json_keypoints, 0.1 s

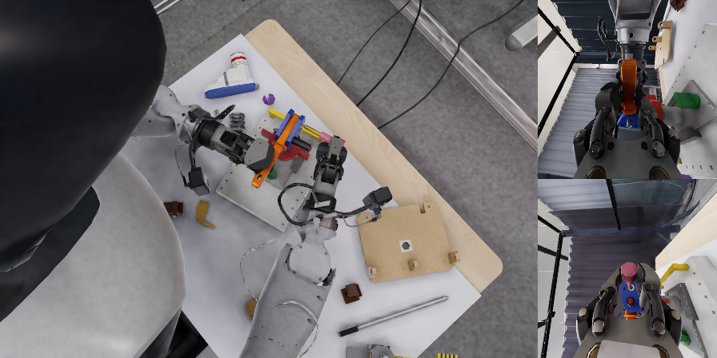R 459 -19 145, 82 57 1, -1 3 -100, 25. L 332 36 143, 34 -94 9, 3 -9 -100, 19. Camera 142 -192 1115, 17 20 -96, 76 -65 0
{"right": {"points": [360.8, -87.8, 143.5, 459.5, -19.9, 167.3, 459.0, -18.4, 122.1]}, "left": {"points": [290.9, 148.6, 131.7, 332.6, 34.7, 123.4, 331.3, 38.0, 162.3]}}

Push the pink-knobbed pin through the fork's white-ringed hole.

{"right": {"points": [359.0, -82.8, 143.5, 457.4, -14.3, 154.6, 457.2, -13.7, 134.7]}, "left": {"points": [290.9, 148.6, 131.8, 332.5, 35.0, 126.8, 331.3, 37.7, 159.0]}}
